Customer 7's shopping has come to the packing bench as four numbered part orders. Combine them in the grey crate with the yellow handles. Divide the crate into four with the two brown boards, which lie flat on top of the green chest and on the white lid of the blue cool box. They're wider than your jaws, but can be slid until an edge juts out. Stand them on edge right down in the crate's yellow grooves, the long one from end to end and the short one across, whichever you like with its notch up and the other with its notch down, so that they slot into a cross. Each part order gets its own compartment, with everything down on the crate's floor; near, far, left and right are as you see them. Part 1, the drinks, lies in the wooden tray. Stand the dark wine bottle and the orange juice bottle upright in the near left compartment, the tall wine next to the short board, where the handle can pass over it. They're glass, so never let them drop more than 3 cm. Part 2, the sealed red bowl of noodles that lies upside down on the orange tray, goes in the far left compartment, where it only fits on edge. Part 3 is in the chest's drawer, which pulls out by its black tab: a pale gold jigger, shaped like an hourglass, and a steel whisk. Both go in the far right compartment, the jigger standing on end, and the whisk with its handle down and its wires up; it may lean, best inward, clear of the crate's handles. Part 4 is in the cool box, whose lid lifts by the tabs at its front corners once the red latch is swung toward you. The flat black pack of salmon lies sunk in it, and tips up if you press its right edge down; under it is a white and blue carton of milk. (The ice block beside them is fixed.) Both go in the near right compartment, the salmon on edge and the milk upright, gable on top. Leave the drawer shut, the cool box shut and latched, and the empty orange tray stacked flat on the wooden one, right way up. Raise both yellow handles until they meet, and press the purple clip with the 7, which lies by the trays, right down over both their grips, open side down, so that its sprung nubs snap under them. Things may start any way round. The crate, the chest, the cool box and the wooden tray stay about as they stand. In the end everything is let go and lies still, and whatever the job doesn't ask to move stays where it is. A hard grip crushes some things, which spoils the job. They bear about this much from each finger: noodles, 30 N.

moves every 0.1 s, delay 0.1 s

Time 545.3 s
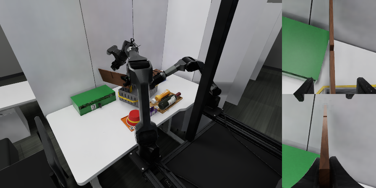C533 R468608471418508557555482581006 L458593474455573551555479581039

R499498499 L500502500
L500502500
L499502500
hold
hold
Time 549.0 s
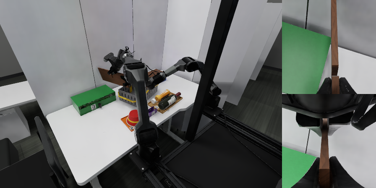C533 R468607471418506557555479581006 L449607483454573551555478581006

hold
hold
hold
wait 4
R501499501499500500535
R501499501499500500535
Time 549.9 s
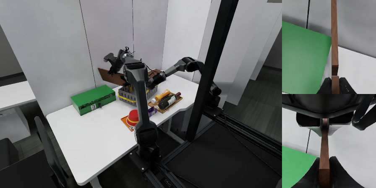C533 R468607471418506557555480581010 L449607483454573550555479581006

R501500500500500500526
R500502500500500499506 L500497501
R500503500 L500497501
R500503500 L500497501
R500503500 L500497501
R500503500 L500497501
R500503500 L500498501
R512503490
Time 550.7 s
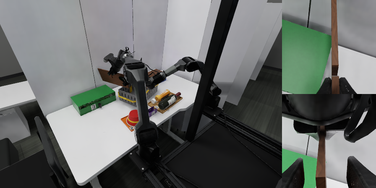C533 R468606471418506557555481581040 L449607483454573550554478581006

R524503481
R524502481
R529497486497500501500
R535493493493501502500
R529494498494501502500
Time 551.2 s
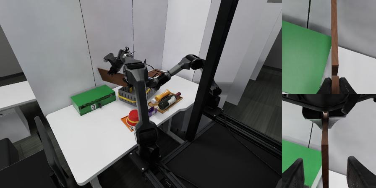C533 R476606466418508556554480582040 L449607483454573550554478581006

R530493506491502502500 L507492501499507500495
R533494512488502502500 L513484502498513501495
R532495513488502502500 L515481503499514501495
R533497513486502502500 L516479503500515501495
R536500515485502502500 L517480502500515502495
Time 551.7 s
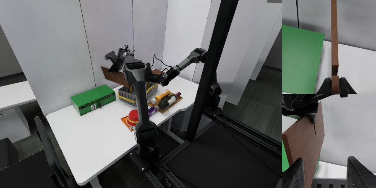C533 R489601468419512557557493582040 L453604484460574554564481574006

R534502513485501501500 L515484502499514502495
R536504513484501501500 L516489502498515501495
R538505513484502502500 L517492503498515500495
R538506512485502502500 L517494503498515500495
R539508511484502502500 L517495504499515500495
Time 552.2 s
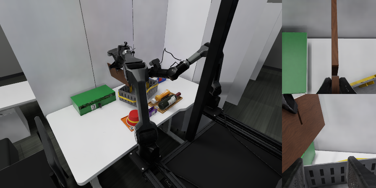C533 R504600474420520557559510580040 L459600485470575559579485559006

R540510510484502502500 L517496504499515501495
R540512509484502502500 L516497504499515501495
R541514508484503502500 L517497504500515501495
R541516507484503502500 L518498504500515500495
R541517507484503502500 L517499505500515500495
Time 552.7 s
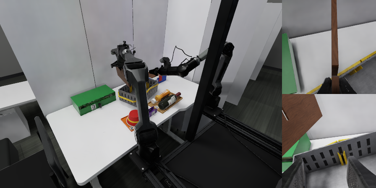C533 R523602479421529555562531572040 L466600487483577562591488539006

R527513504489502501500 L520499505500518501495
R513509501493501500500 L522499506501520501495
R504506499497500499500 L525500507502522501495
R502506499 L526500508502523501495
R501506499 L526500508503523501495
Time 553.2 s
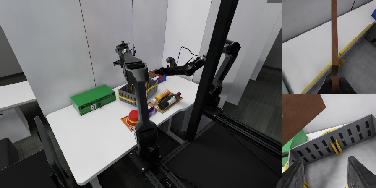C533 R529603480422532554562539568040 L474599489497576565598491515006

R501506499 L526499508504523502495
R501504500 L525500508505523501495
R501503500 L525500508506522501495
R500502500 L525503507506522501495
L525504507507522501495
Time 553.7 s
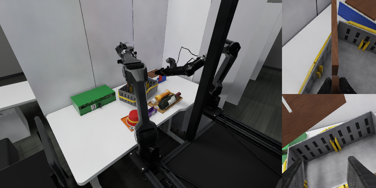C533 R530604480422533553563539568040 L483598492516572567598495482006

L525510508506522500495
L523514507505521499495
L518514505504516498495
L513514504503511497495
L510512503503507497495
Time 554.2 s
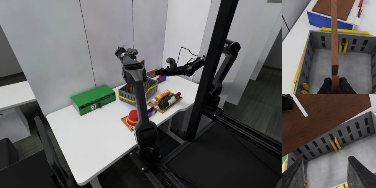C533 R530604480422533553563539568040 L492602495534567566588501453006

L508514502501505497495
L506515502501504497495
L505513502501503497495
L505512502501502497495
L504512503501502497495
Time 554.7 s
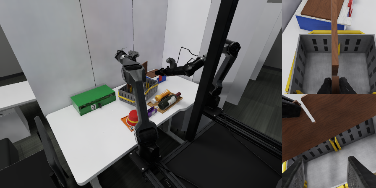C533 R530604480422533553563539568040 L494606495539566564585501447006

L504511503501502497495
L503509502500501496495
L502507502500499496495
L501505501499498496495
L500504501499498497495
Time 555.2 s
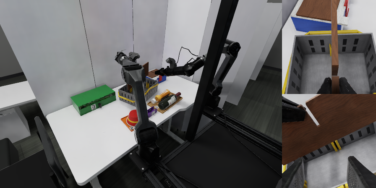C533 R530604480422533553563539568040 L495608495541565564583502444006

L501503501499499497495
L501503501500499497495
L500503501500499497495
hold
hold
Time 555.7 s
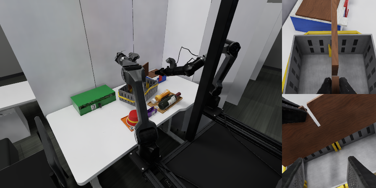C533 R530604480422533553563539568040 L495609495542564564584500445006

hold
hold
hold
L503502500
L505504501
L505503501
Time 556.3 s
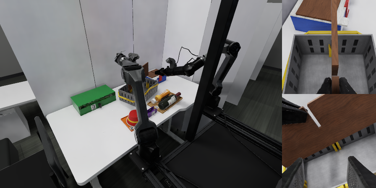C533 R530604480422533553563539568040 L495609495542564564584499446006

L505503501
L507503501
L507505501
L506506501
L506505501
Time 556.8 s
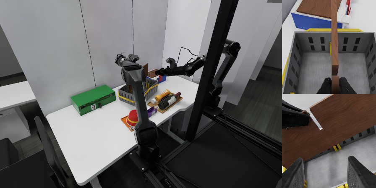C533 R530604480422533553563539568040 L495611495541564565585499447006

L505506500
L505507500
L505506500
L503505499
L501504497
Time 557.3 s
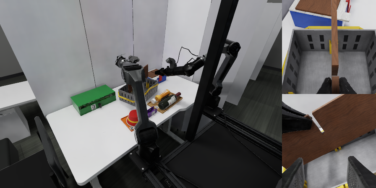C533 R530604480422533553563539568040 L495614495542564565584499447006

L499504496
L498504495
L497503494
L497501495
L498497497
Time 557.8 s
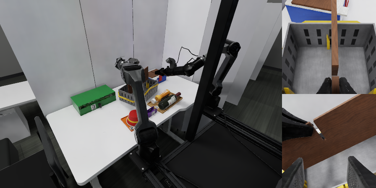C533 R530604480422533553563539568040 L495618494543564564584498446006

L498496497
L498499497
L498501498
L499503498
L499505498
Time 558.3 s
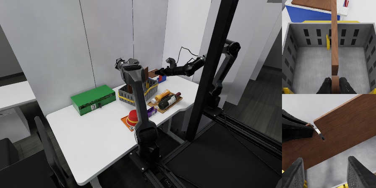C533 R530604480422533553563539568040 L495618494543563564584498446006

L498506498
L499507498
L501507499498501501495
L503507501496501502495
L504507501495501502495
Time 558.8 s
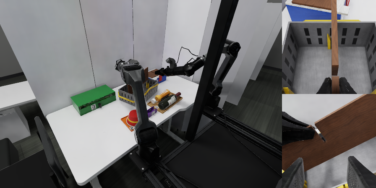C533 R530604480422533553563539568040 L495620494542563565584499446006

L503508502494501504495
L504508503493502505495
L504506502494502504495
L504503500496502503495
L505501498498502502495
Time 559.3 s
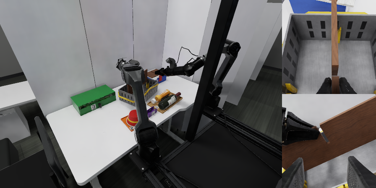C533 R530604480422533553563539568040 L495622496539569562585499447006

L504500498
L504500498
L505500497
L504499498
L502499498
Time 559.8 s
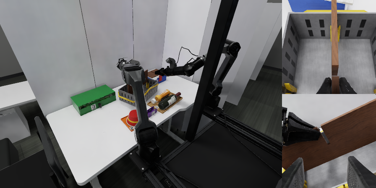C533 R530604480422533553563539568040 L495623496538570561584500446006

L502499498
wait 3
L501502499
L501505500
L501507500
L502510500499500500495
L501512500
L501514500
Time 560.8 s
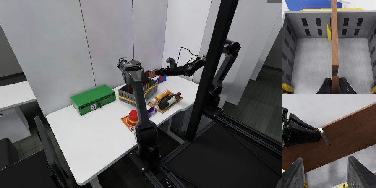C533 R530604480422533553563539568040 L496623495539570559584499445006

L500516500
L499518501
L498518501
L498518501
L499518501
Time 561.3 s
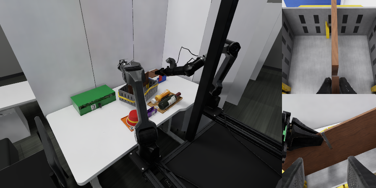C533 R530604480422533553563539568040 L497626495539570559584499445006

L499519501
L500519501
L500519501
L500518500
L500517500
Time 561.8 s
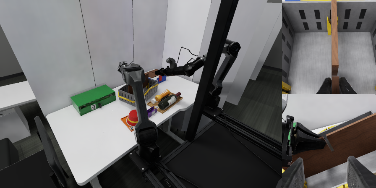C533 R530604480422533553563539568040 L496630495539571559584500445006

L500517500
L500518501
L500518501
L500517501
L500517501
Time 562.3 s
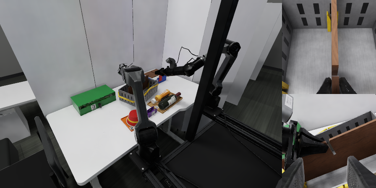C533 R530604480422533553563539568040 L496634495539571559584500445006

L500517500
L500517500
L500516501
L500516501
L500515501
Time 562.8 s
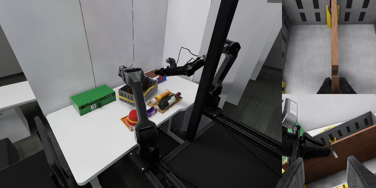C533 R530604480422533553563539568040 L496638495539571559584500445006

L500512500
L500510500
L500509500
L500509500
L500509500
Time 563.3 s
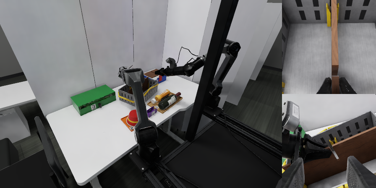C533 R530604480422533553563539568040 L496639495539570559584500445006

L500508500
L500508500
L501508499
L501507499
L501507499
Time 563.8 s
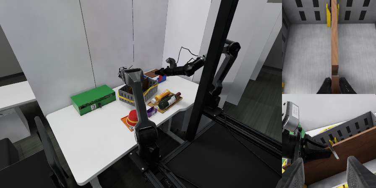C533 R530604480422533553563539568040 L496639495539570560584499445006

L501507499
L501507499
R487494501500496501510 L501506499498500500540
R473487502501492502510 L500506499498500500540
R462482502502489503506 L500505499499500500535
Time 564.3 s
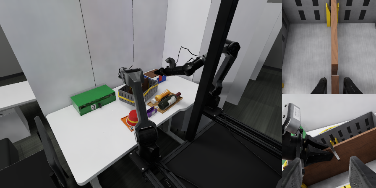C533 R528604481421533552562539568047 L496640495540570559584499445024

R472487500502491502500 L499498500500500501516
R471489503503490501500 L496485497
R468489508504489499500 L492474492
R464487511504488499500 L490468489502500500500
R465490517505487496500 L489465486
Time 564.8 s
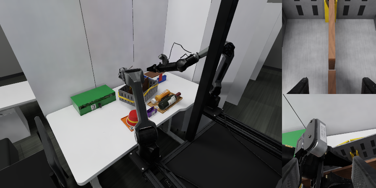C533 R514599483414530542551538577050 L496639494539571559584498446049

R468495523506488493500 L487467483
R475499522506490492500 L488473485
R483506527506491489500 L492482489
R489512532506492486500 L495489493
R492514533505493485500 L497494495
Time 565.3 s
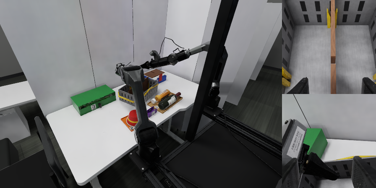C533 R502598492412536531542528586050 L493630490540570560584499446049

R497513536505496487500 L497494496
R501510539506499488500 L497494497
R504507543508501489500 L496494497
R504504532506501492500 L497494498
R508506531505502491500 L498496499
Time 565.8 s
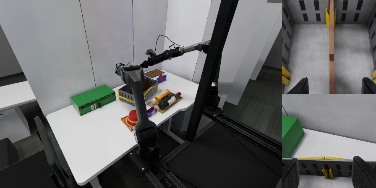C533 R501603508419549531543514589050 L493629489540570559584498445049

R511509534504502490500 L499497500
R513511539504503488500 L499498501
R518511542504504487500
R520511541504505487500
R521510541504505488500
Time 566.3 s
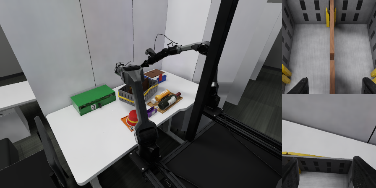C533 R505607523428559537547502588050 L493629489540570559584498445049

R523509540504506488500
R525509540503506488500
R524507536503506489500
R518504526502505492500
R516503521502505494500
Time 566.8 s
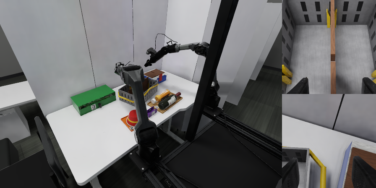C533 R514612539441568544552490585050 L492628489540570560584499445049

R515502519502504495500
R515501518502504495500
R514500517502504496500
R512500514501503497500
R509499511501503497500
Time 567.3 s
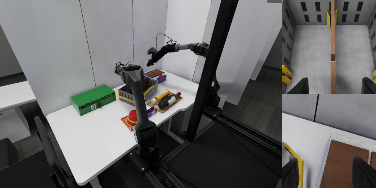C533 R519614545448571548555484582050 L492628489540570560584499445049

R508499509501502498500
R508499509501502498500
R508499509501502498500
R508499509501502498500
R506499507
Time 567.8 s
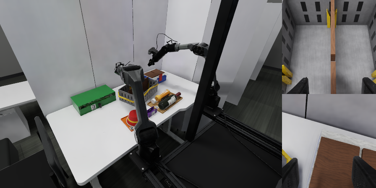C533 R522614549452572550557482580050 L492628489540570560584499445049

R504498504
R503497503
R502497502
R502497502
R502497502
R502498501
R501498501
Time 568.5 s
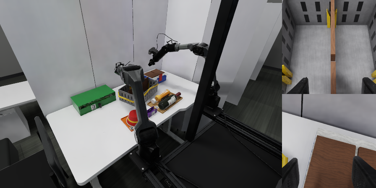C533 R523615550453572551557481580050 L492628489540570560584499445049

R501498501
hold
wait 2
R499498499
hold
hold
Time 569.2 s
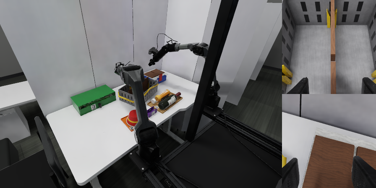C533 R523614550453572551557481580050 L492628489540570560584499445049

R495511506
R489524513
R488528514
R486535517
R485536519
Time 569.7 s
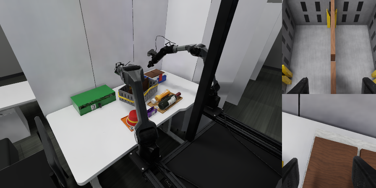C533 R521621553454573550557481580050 L492628489540570560584499445049

R485530517
R485531518
R484533519
R486529517
R492525511
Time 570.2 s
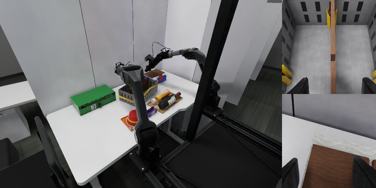C533 R515634559454573550557481580050 L492628489540570560584499445049

R495519505
R497516503
R497518502
R499516501
R500513500
